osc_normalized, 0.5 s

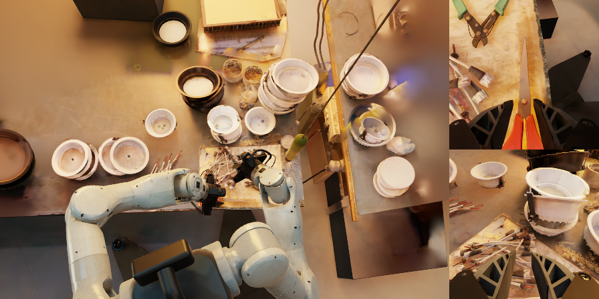R 331 -301 96, 69 23 -68, 31 -95 -1, 18. L 236 -194 12, -21 -42 -88, -89 45 -1, 25. Camera 5 -115 1377, 28 -12 -95, -39 -92 0

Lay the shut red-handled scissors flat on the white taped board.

[0.000, 0.000, 0.000, 0.000, 0.000, 0.000, 0.58, 0.003, 0.011, 0.071, 0.001, 0.012, 0.006, 0.31]
